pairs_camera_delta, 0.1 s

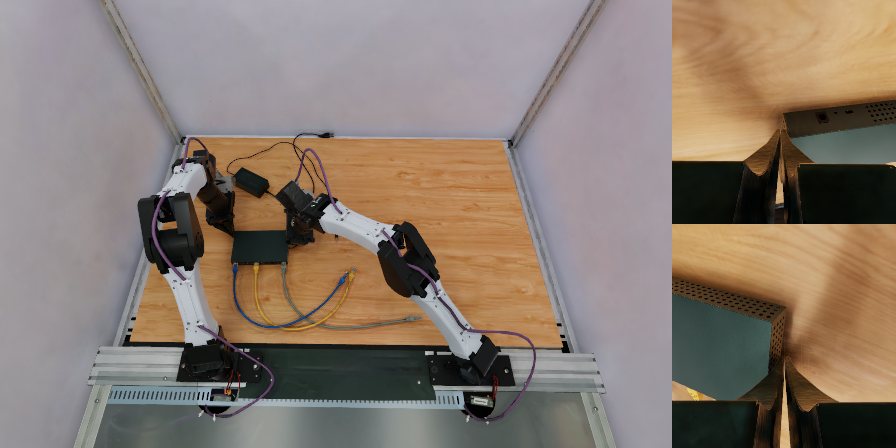R -130 57 1065, -38 22 90, 92 7 38, 0. L -304 21 1076, 22 50 84, 97 -18 -14, 0. Camera 963, 0 -51 -86

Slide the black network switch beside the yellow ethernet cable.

R: position x=-24 y=-8 z=-1 rotation rx=+1.0 ry=-2.5 rz=+1.5 | L: position x=-2 y=-2 z=+5 rotation rx=-1.9 ry=+2.6 rz=-0.4
